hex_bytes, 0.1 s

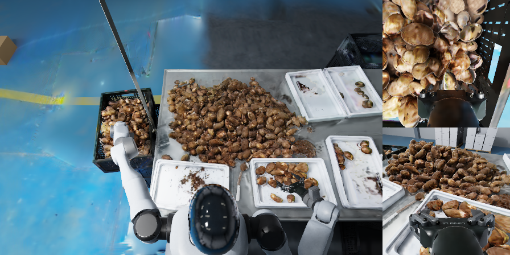R 504 1258 396, -30 58 75, 93 0 37, 102. L -549 1434 662, -33 94 3, 8 6 -99, 35. Camera 1402, -2 86 50, 100 2 0

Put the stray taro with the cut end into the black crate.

80080080080080080000081080181A800800800FFF
